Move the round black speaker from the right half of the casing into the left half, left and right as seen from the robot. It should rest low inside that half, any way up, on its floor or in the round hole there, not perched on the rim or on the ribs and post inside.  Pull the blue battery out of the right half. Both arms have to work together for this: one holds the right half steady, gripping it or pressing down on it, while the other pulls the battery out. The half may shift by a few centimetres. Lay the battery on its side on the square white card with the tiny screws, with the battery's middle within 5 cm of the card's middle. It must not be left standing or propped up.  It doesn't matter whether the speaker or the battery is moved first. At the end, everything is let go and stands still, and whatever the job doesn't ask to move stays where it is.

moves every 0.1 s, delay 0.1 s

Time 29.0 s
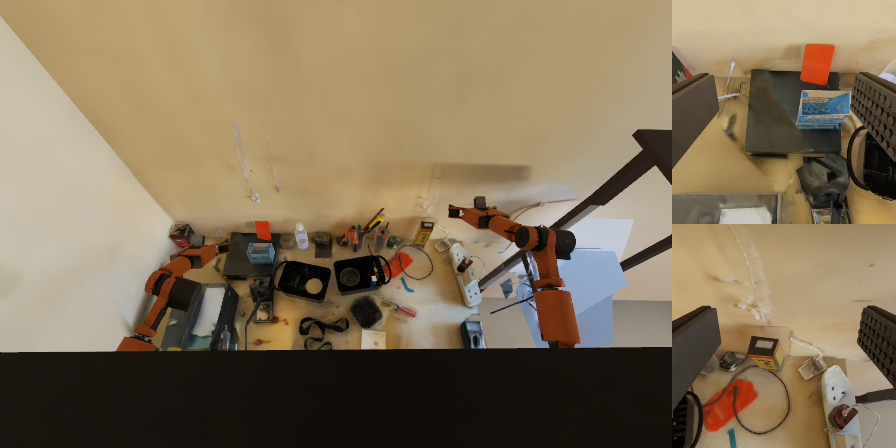C557 R600690392501567575600499501073e604647253 L400708370499570572600499502072e397650233 E500556

B515498501
B510498501
B506498500
hold
hold
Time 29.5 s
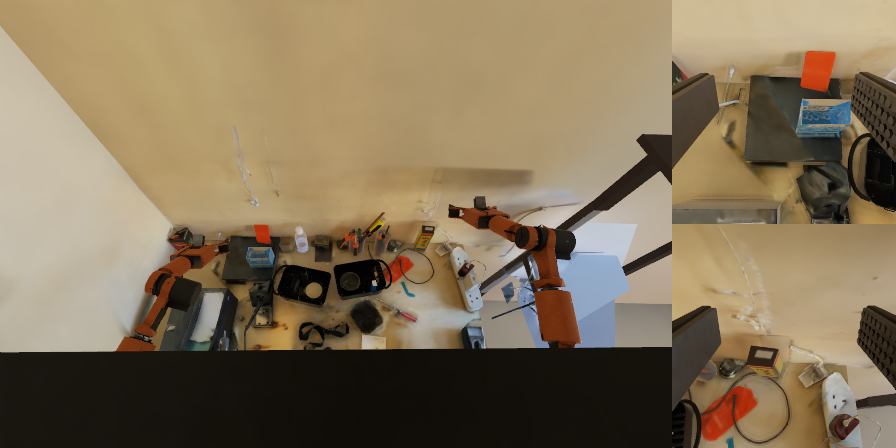C557 R599690391500567575600499501073e604647252 L400707369499570572600499502072e397649232 E500556

hold
hold
R496503498500500500473 L505503500500502500460
R493507496501499500473 L510506501500504500460
R496506497501499500480 L507504501500503500460
R495506496 L507504501500503500479
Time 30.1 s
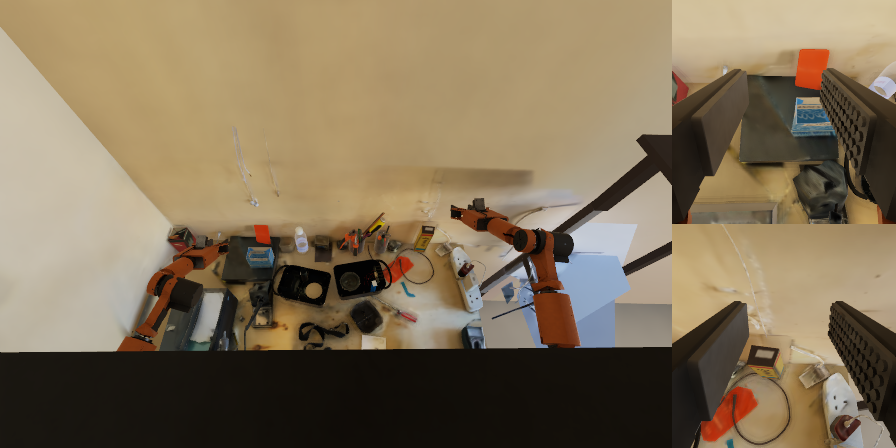C557 R599691390500566575600498501044e604647251 L402709369501570571600499499034e396649232 E500556

R493508495 L510506501500504500500
R491510494 L511506502500505500500
R491510494501499500500 L510506502500505501500
R494508495 L507504501
R494508495 L508504501500503500500
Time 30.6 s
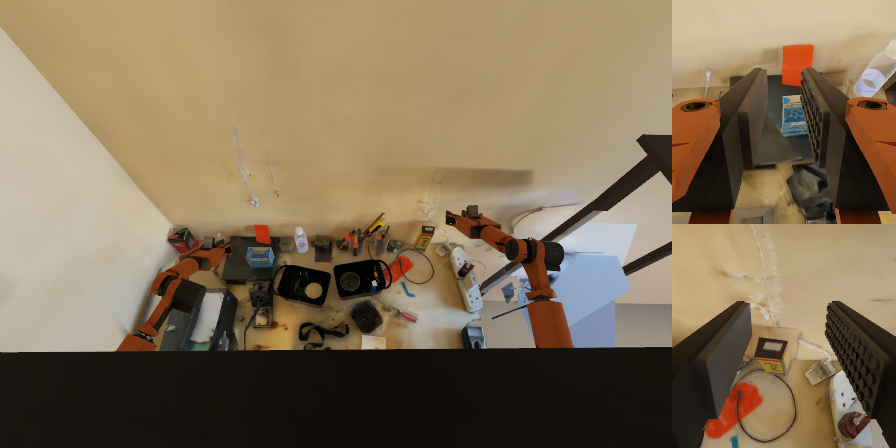C557 R595695388500565576600498502043e602648247 L407712370506570571600500492020e393649234 E500556

R492508495 L511506501499504500500
R491510494501499500500 L511507501499505500500
R491510494 L511506502500505500500
R492510493 L511506502500505500500
R492509494500499501500 L511506502500504500500
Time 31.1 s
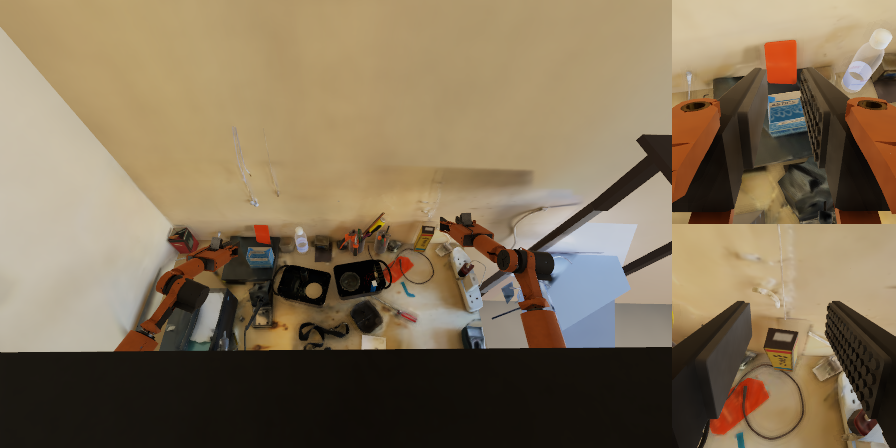C557 R591700385499564577600498503043e601648244 L413715371512571570599500484020e391649236 E500556

R494507496 L507504501500503500500
R494506496 L508505501500504500500
R493508495501499500500 L511507502500504501500
R493509495 L511506502500504501500
R493508495 L511506502500505500500
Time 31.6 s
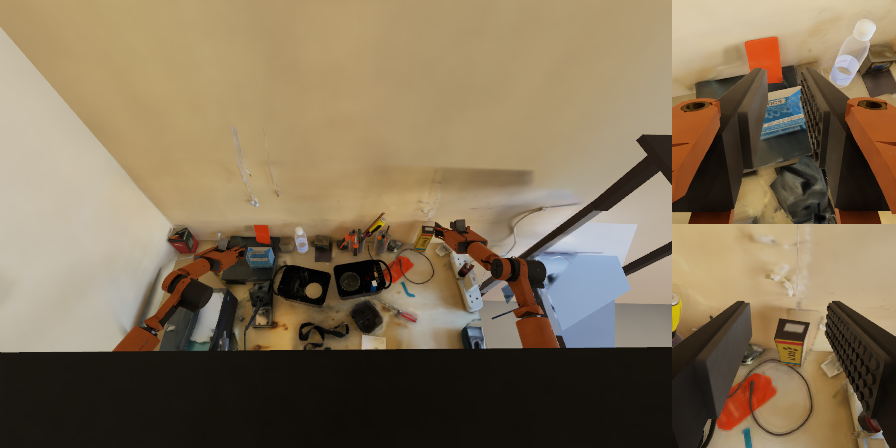C557 R587704382497564577600499505043e600649241 L418718372516571569597500476020e389648239 E500556

R492508495 L512507502500505500500
R492509494501499500500 L511507502500505500500
R493508495 L512506501500505500500
R495507496 L509505501500504500500
R495506496 L508505501500504500500
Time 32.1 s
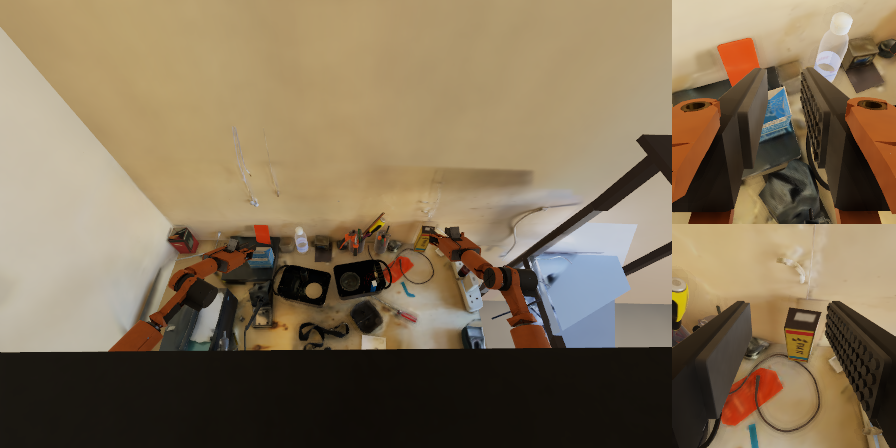C557 R584708380496563578600499505043e598649238 L425722372523571567595500468020e386647243 E500556

R493508495501499500500 L510506502500504500500
R492508495 L512506502500505500500
R493508495 L512507502500505501500
R492508495 L511507502500505501500
R492509494501499500500 L512506502500505500500
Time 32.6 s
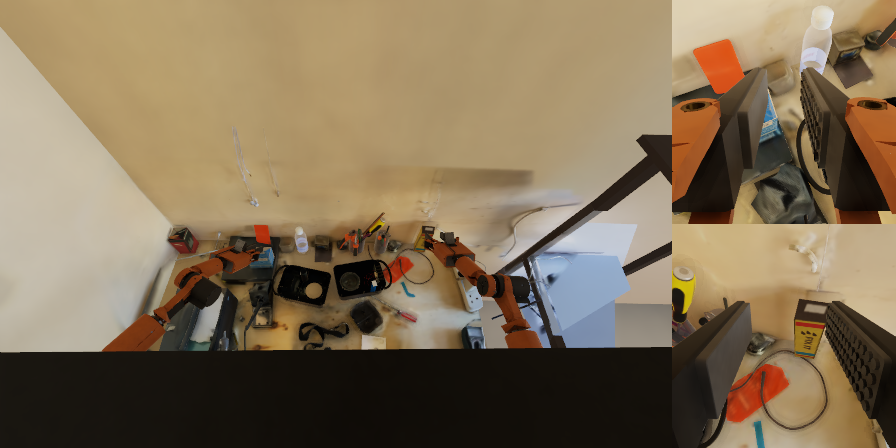C557 R580712377496562578600499506043e597649236 L431726373528571564591501459020e384646248 E500556

R492509495 L512506502499505500500
R495506496 L509505502499504500500
R495506496 L509505502500504500500
R493508495501499500500 L511506502500504500500
R493508495 L512506502500504500500
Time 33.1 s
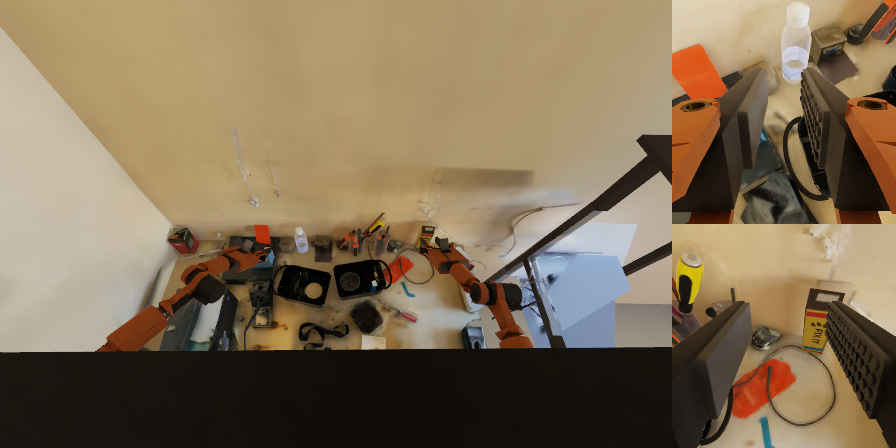C557 R577716375495561579600499508043e595650234 L437729374533572561588500452020e382644254 E500556

R493508495 L512507502500505500500
R493508495 L512507502500505500500
R492508494500499501500 L511506503500505500500
R493508495 L512506502500505500500
R494506496501499500500 L508504502500504501500
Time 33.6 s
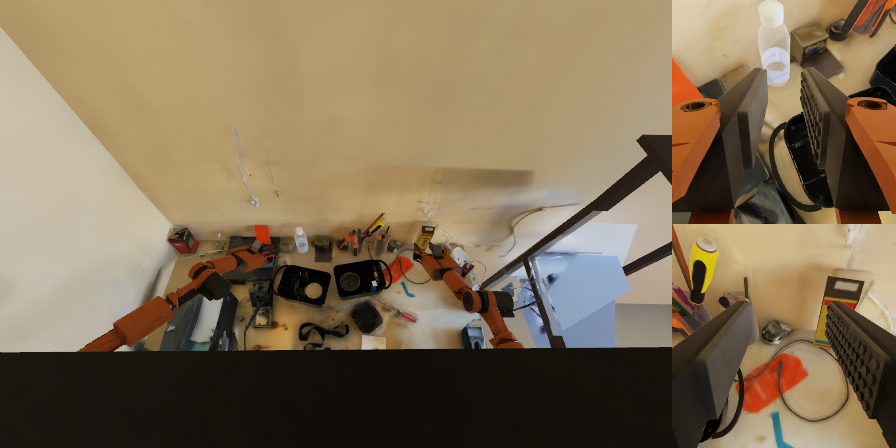C557 R572721372493561579600500509043e594650233 L443733375539572558583500444020e382642262 E500556

R494507496 L509505502500504501500
R493508495 L511506502500504500500
R493508495 L512506502500505500500
R493508495501499500500 L512506502500505500500
R493508495 L512506503500504500500
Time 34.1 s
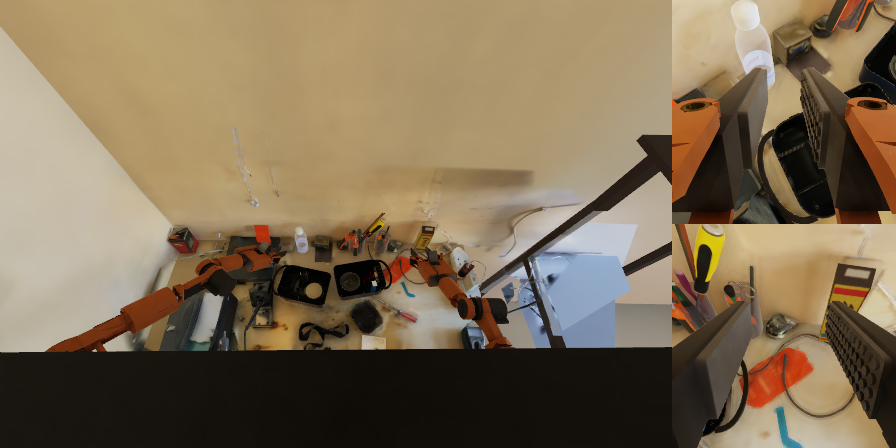C557 R569725370493560580600499510043e592650232 L449736376543572554578501437020e382639270 E500556

R493508495 L511506502500505500500
R493508495 L512506502500505500500
R494506496501499500500 L511504503500504500500
R494506496 L509504503500504500500
R494508495 L510506503500504500500
